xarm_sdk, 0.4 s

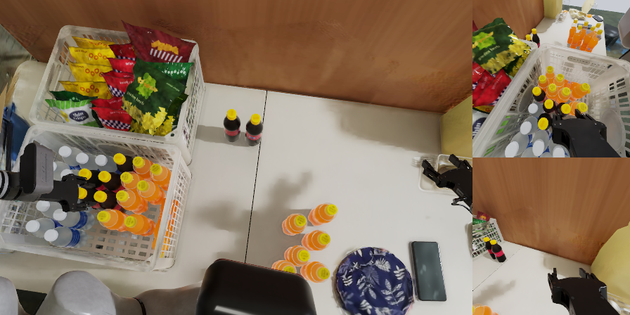R 430 -427 265, 77 29 -57, 37 -93 3, 64. L 211 412 216, 15 -41 -90, -94 -34 -1, 42. Camera 127 21 1008, 30 5 -95, 18 -98 0
right.set_servo_cartesian([430.4, -426.6, 264.6, 176.9, -55.5, 24.2])
right.set_gripper_position(850)
left.set_servo_cartesian([210.9, 412.5, 215.5, -179.6, -25.8, -70.1])
left.set_gripper_position(558)

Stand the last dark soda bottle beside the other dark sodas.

left.set_servo_cartesian([212.6, 405.7, 202.4, -179.7, -25.9, -70.2])
left.set_gripper_position(567)
